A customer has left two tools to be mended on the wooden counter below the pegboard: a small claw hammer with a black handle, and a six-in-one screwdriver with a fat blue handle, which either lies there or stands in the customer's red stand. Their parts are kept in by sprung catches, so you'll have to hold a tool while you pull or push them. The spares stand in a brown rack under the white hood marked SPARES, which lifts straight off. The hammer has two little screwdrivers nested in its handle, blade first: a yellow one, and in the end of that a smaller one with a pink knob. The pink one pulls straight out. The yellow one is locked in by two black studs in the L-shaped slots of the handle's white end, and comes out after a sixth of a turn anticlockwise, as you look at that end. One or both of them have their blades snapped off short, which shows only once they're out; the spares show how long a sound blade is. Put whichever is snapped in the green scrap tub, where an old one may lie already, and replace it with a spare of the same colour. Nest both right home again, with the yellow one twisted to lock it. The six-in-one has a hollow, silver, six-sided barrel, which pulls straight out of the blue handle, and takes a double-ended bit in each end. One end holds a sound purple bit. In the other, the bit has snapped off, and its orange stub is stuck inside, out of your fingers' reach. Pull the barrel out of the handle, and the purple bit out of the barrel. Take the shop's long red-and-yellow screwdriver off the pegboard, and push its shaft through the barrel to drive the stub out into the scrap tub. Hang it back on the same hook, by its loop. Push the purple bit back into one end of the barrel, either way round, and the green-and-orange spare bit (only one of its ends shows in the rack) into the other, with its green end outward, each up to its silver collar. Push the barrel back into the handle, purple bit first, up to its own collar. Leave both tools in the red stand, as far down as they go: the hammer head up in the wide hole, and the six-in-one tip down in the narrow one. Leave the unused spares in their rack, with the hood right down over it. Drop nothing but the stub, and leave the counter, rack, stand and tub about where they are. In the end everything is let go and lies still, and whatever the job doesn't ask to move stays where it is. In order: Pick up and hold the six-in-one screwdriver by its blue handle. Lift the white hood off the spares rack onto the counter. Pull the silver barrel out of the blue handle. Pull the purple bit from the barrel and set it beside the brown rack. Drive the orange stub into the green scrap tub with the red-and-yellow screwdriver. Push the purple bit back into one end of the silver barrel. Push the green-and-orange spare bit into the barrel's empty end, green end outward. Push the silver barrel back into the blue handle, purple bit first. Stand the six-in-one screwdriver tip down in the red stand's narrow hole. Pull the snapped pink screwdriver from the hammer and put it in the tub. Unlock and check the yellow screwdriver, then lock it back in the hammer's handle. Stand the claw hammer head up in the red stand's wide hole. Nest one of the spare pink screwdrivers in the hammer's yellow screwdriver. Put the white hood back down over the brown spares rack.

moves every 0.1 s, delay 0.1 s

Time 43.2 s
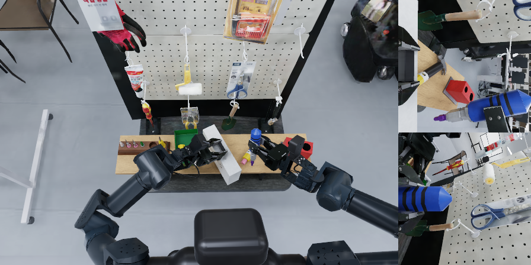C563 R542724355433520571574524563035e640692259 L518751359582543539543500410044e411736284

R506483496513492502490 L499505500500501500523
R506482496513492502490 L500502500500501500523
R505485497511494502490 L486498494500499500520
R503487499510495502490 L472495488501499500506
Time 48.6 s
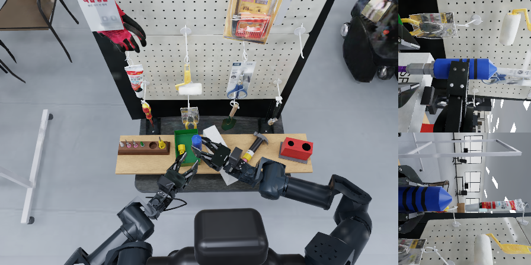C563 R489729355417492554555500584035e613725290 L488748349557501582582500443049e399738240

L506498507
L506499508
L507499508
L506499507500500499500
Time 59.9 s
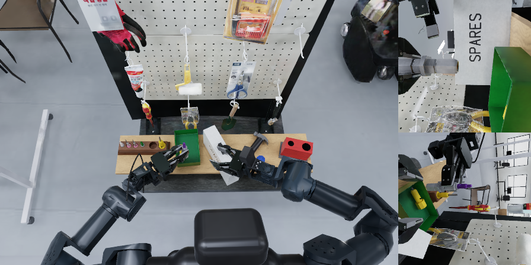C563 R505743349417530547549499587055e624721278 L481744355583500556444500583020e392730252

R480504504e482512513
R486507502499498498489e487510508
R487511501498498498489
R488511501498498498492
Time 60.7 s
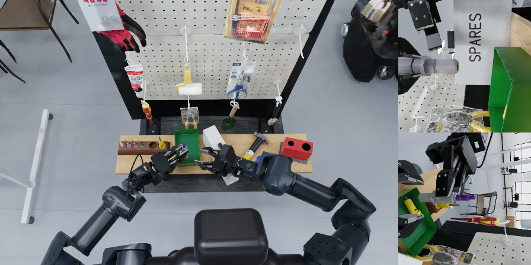C563 R492749350416536542545500589045e613728287 L481744355583500556444500583020e392730252

R495505501
R494505500500499499500
R495505501
R497503501
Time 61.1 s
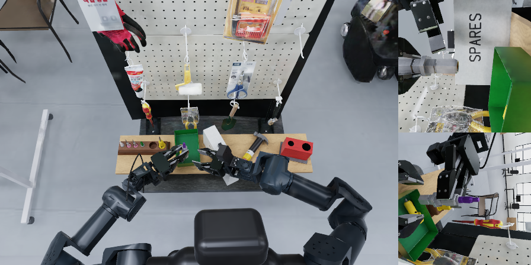C563 R490751350416536541544501590045e611729288 L481744355583500556444500583020e392730252

hold
hold
hold
R490504504500499499500
R483508508
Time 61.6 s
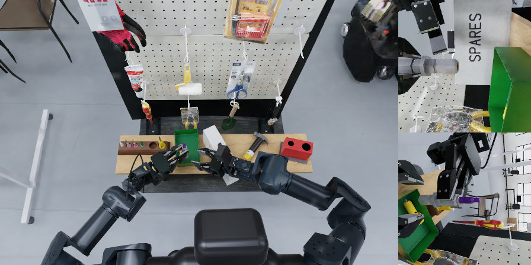C563 R489752350416537540544500590045e610730289 L481744355583500556444500583020e392730252

R482508509499499500500
R491506506
R493504505
R492504505500499500500
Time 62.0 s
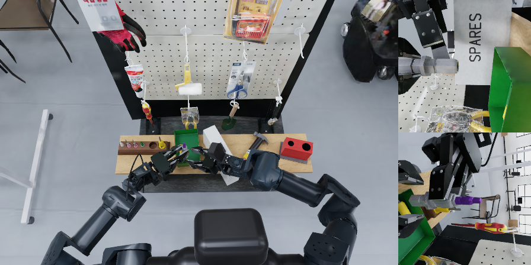C563 R483754353416537539543501590045e604731292 L481744355583500556444500583020e392730252

R491504504
R494504505
R494503503
R494502503
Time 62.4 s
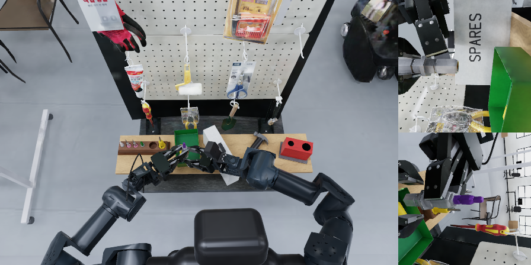C563 R480756355415537538542501591045e601732293 L481744355583500556444500583020e392730252

R494502503
R494502503
R497501502500499500460
R499500501500499500460
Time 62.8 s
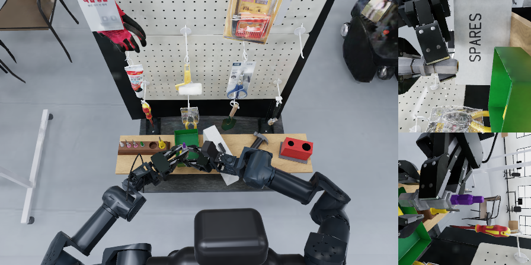C563 R477757356415537538541501591038e599733294 L481744355583500556444500583020e392730252

R501500501501500500469
R500500500500500500481
R500500500500500500481
R500500500500500500481
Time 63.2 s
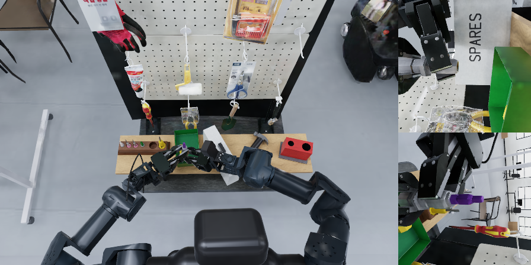C563 R477757356415537538541501591020e598733295 L481744355583500556444500583020e392730252

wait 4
L500500500500500500516
L500500500500500500516
L500500500500500500514
hold
hold
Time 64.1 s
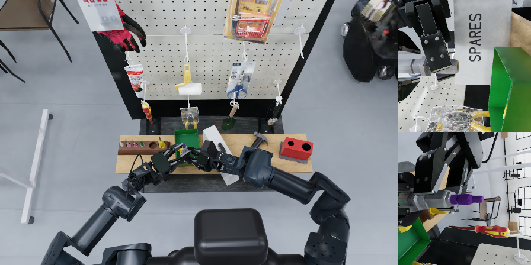C563 R477757356415537538541501591020e598733295 L481744355583500556444500583035e392730252

hold
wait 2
L487499492
L475497484
L478500486
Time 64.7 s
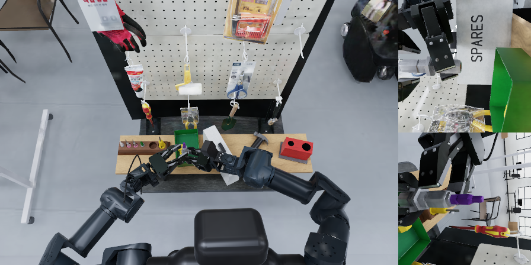C563 R477757356415537538541501591020e598733295 L478743353583499556444500583036e390727251

L489484492500500501492
L495466496500500501492
L498474498482501489495
L501493498463501476500
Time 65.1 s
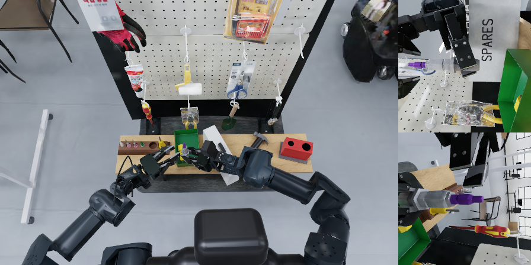C563 R477757356415537538541501591020e598733295 L473735351582500557443508582029e384717248

L502502497458501473500
L501500498459501472500
L500498500459500473500
L499498501458500473500
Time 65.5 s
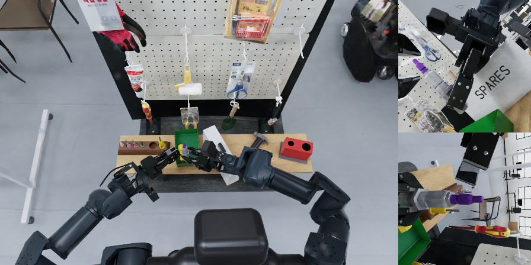C563 R477757356415537538541501591020e598733295 L473735350583500556463575555029e382714250

L499498502459500473500
L499500502459500473500
L499501502458500473500
L499501502458500473500
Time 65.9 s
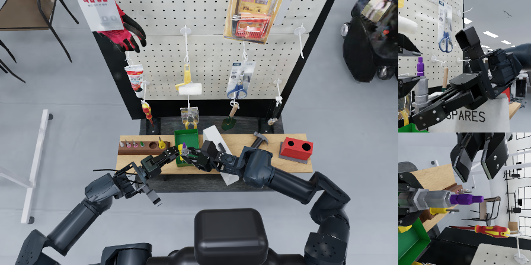C563 R477757356415537538541501591020e598733295 L473734350583500556503600496029e383714251

L499501501458500472500
L500502500458500472500
L500503499458500473500
L501504497458500473500
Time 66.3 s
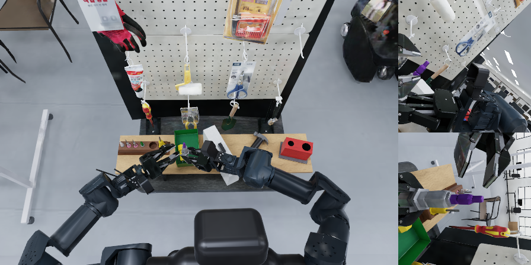C563 R477757356415537538541501591020e598733295 L473733351583499556542567439029e383716251

L502503497457501473500
L503503497457501473500
L509501502477500485500
L514501505495501498500
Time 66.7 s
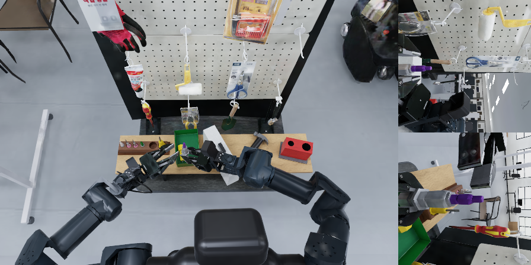C563 R477757356415537538541501591020e598733295 L473734351582500557557502418029e383714251

L514498507
L508497504
L506498503
L507500504
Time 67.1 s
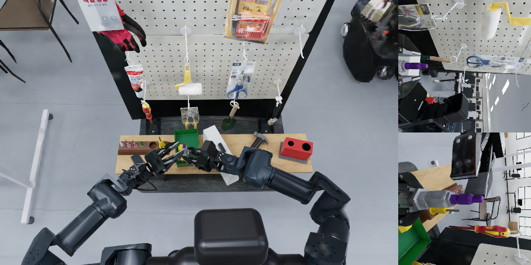C563 R477757356415537538541501591020e598733295 L477734353583501556556500417029e385718252

L507499505
L506499505500499500500
L506500505
L507500503
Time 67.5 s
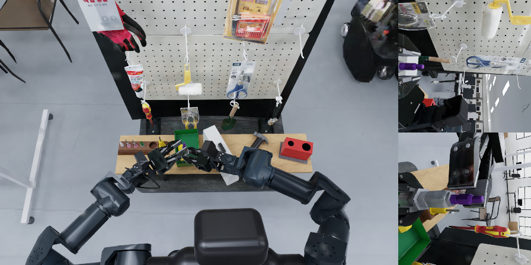C563 R477757356415537538541501591020e598733295 L480734355582501557557500418029e386721254

L505499503
L502500502
hold
L500501501500500501471
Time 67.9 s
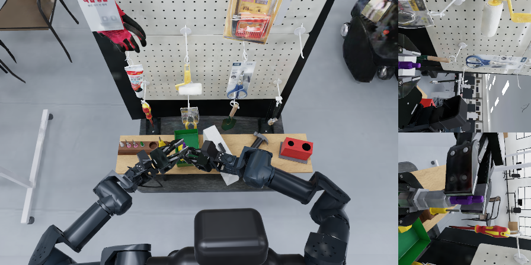C563 R477757356415537538541501591020e598733295 L482734356582501557557499418029e387723255

L500500500500500501471
L500500500500500500484
L500500500500500500490
L500500500500500500490
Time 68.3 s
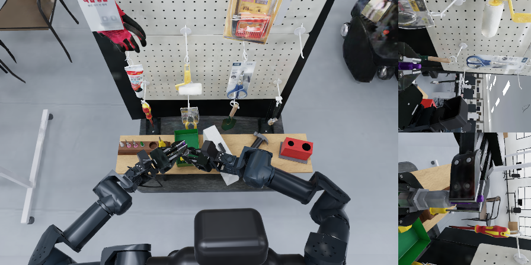C563 R477757356415537538541501591020e598733295 L481734356582501557557500418011e387722255

L500500500500500500490
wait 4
R500500500500500500514
R500500500500500499505
hold
hold
hold
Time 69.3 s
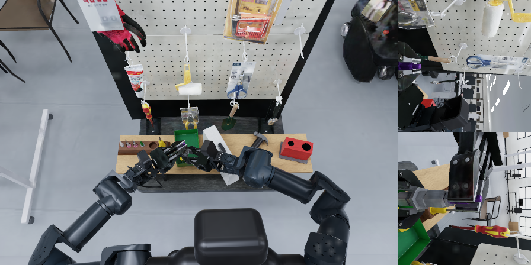C563 R477757356415538538541500591025e598733295 L481734356582501557557500418011e387722255

hold
R500501499500500500516
R500501499500500500516
R500501500500500500511
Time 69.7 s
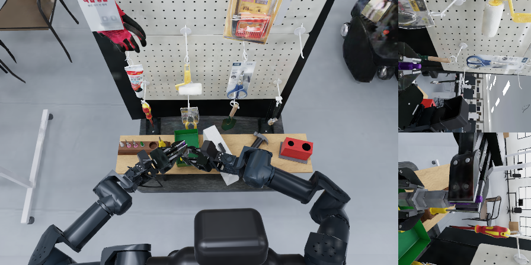C563 R477757356415538538541501591034e598733295 L481734356582501557557500418011e387722255

hold
hold
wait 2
R500490500
R500479500
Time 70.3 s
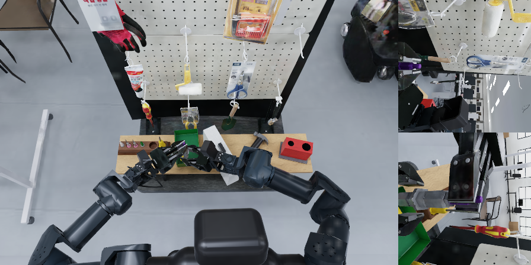C563 R477757356415538538541501591041e598732295 L481734356582501557557500418011e387722255

R501470502
R501471502
R501482501501500500460
R501492501501500501460
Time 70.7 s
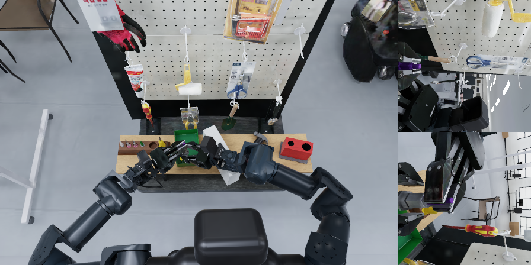C563 R477747356415538537541501591034e599730297 L481734356582501557557500418011e387722255

R501500500500500500473
R500500500500500500481
R500500500500500500481
R500500500500500500481
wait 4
R500504499 L500493500
R500508499 L500485500
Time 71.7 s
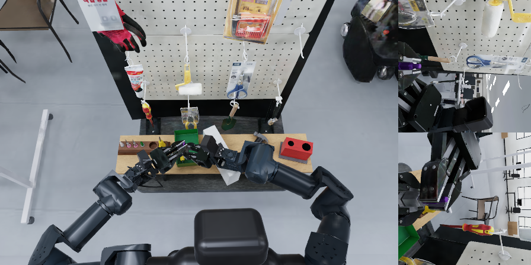C563 R477746356415537538541500591020e599729298 L481734356582502557557499418011e387722255

R501508499 L500471500
R501505499 L500464500
L500475499
L493500499498502508490
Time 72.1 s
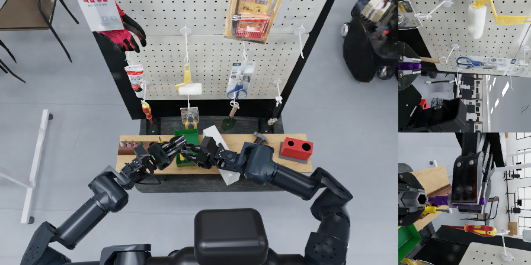C563 R477748356415537538541500591020e599730297 L481724356582501557557499418011e384716256

L486518500494504515490
L481519501495504517490
L480519502495504517490
R503508506500505500490 L481520502494504517490
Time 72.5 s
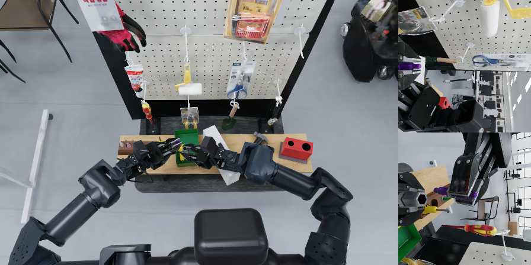C563 R477748356415537538541500591020e599730297 L476730356583522552553504415011e381708257

R505515511500511499490 L481519503494504517490
R505519510499513499490 L481519502494504517490
R504518509500512500490 L481518502494504517490
R505517511500512500490 L482518502494504517490
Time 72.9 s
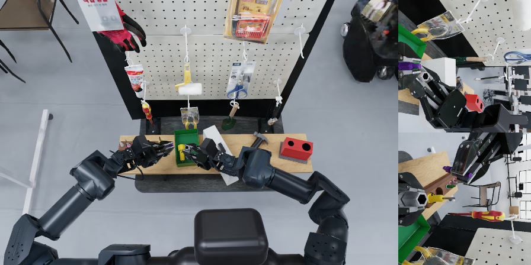C563 R479754360423538551554500584020e597734294 L467740356576548543546507411011e381704260

R505518511499513500490 L483518502494504516490
R502510506500507500490 L483518502494504516490
R500502501 L483518502494504516490
R499498501 L484518502494504516490
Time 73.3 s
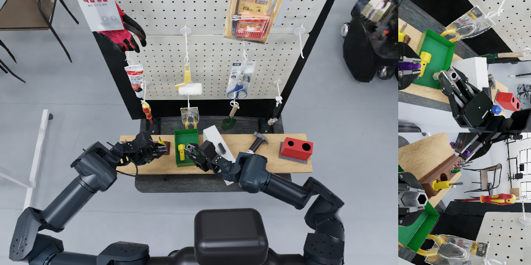C563 R481760363430539560565500576020e595738292 L459748356563570533538509408011e383705266

L484519502494505517490
L484519501493505517490
R499498500 L484520501493504516490
R499498500 L484521501494504516490
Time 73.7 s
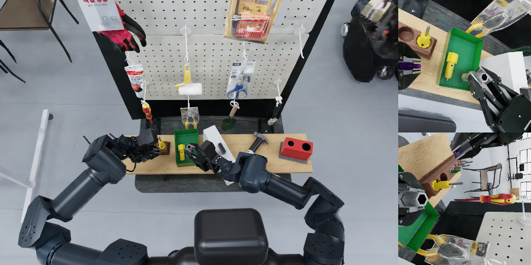C563 R481760363430538560565500576020e595738292 L451756357545587522530508405011e386706274

L483522500493505517490
L483521499492505517490
L483521500493504517490
L482523500493504517490
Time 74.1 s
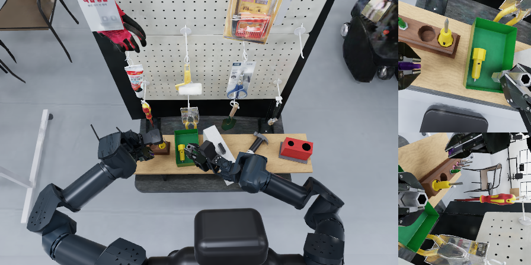C563 R481760363430538560565500576020e595738292 L443765357523597511522505403011e390706282

L482524499493504517490
L487527500495503512490
L493527499496502507490
L495524499497501505490
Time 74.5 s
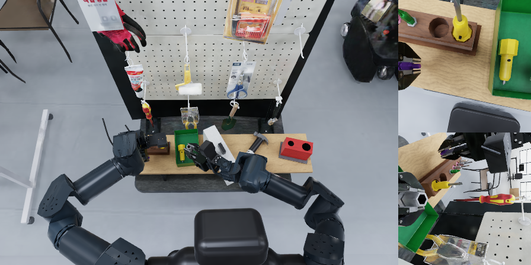C563 R481760363430538560565499576020e595738292 L436774357504600502517502401011e393706288

L498516498498501503490
L499513498
L500513498
L500514498
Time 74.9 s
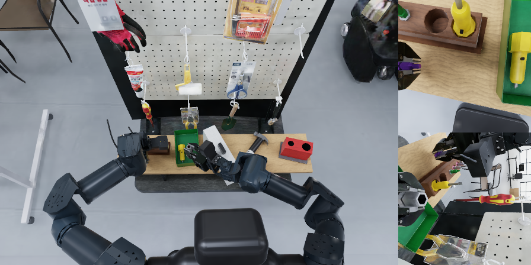C563 R481759363430538560565499576020e595738292 L435780358500600501516501401011e395708289

L501511498
L500510498
L501509498
L501509498
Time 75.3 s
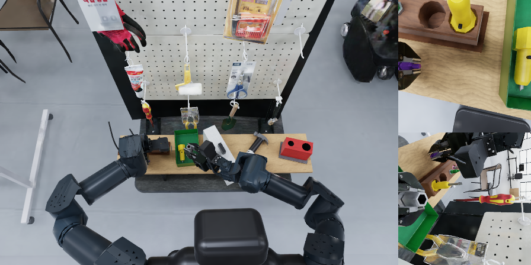C563 R481759363430538560565499576020e595738292 L435784357500600501516501401011e396710289

L501509499
L500506498
L500503498500500500516
L501502499500500500516
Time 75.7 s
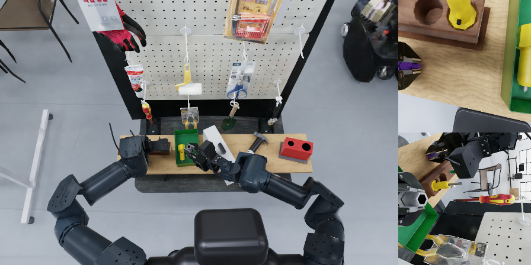C563 R481759363430538560565499576020e595738292 L435786357500600501516501401012e396711289

L501502498499500500513
L500502498
L500502498
L500502498
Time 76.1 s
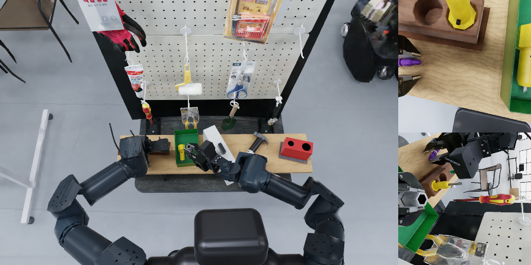C563 R481759363430538560565499576020e595738292 L435786357500600501516501401026e396711289

L500501498
L500501498
L500502498
L500502499
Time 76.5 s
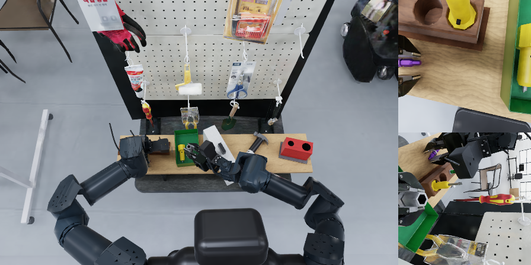C563 R481759363430538560565499576020e595738292 L435786357500600500516500401026e396711289

L500501499
L501501498
L501501498
L501501498
L500501499
L500501499
L500502499
L500501498
L501501498
L501501498
L500502499
L500502499
L500501499
L501501498
L501501498
L501501499
L500502499
L500502499
L500501499
L500501498
L500501498
L500501499
R500498500 L501487499501500499500
R500497500 L501472500501499498500
R500496500 L500462502502498498500
R500497500 L500476502
R501496500 L502486503506495494505
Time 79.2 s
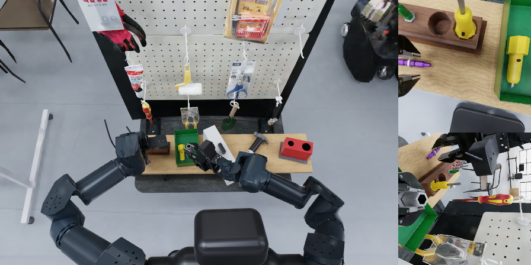C563 R481758363430538560565499576020e595737292 L435776357502600502518502402026e394708288

R501495500 L503488504509491490505
R501497501 L502487505510489489508
L503488504510490488506
L503488504510490488509
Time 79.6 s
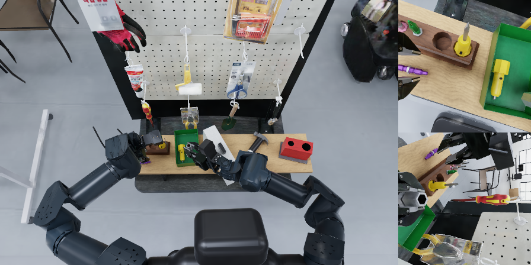C563 R481757363430538560565499576020e595737293 L437770360514598517531512406033e391709282

L501488504510489488506
L502489504510489488509
L501489504510489489506
L502488504509489489509
